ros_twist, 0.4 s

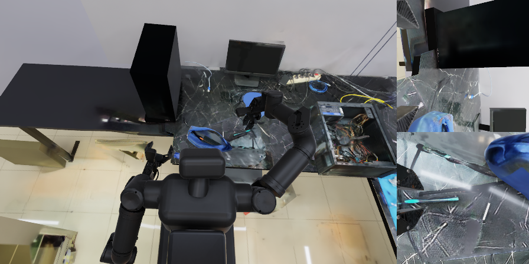R 532 -275 93, -4 12 -99, 94 34 1, 30. L 369 223 118, 95 -15 -28, -15 -99 0, 108. Camera -174 -4 1212, 50 2 -87, 6 -100 1

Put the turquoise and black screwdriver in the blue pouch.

right_twist: {linear: {x: 0.008, y: -0.019, z: -0.012}, angular: {x: 0.00, y: 0.01, z: 0.06}}
right_gripper: {position: 0.030}
left_twist: {linear: {x: 0.000, y: 0.000, z: 0.000}, angular: {x: 0.00, y: 0.00, z: 0.00}}
left_gripper: {position: 0.108}
